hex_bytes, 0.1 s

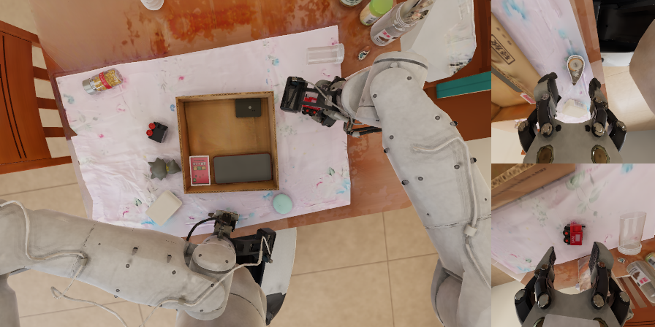R 182 625 68, -17 99 4, 23 0 97, 65. L -53 638 -250, 4 100 -1, -20 0 -98, 56. Camera 706, 0 99 -13, 100 0 0

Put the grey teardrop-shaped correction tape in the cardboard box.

80080080080080080073681B80781280180380A88B
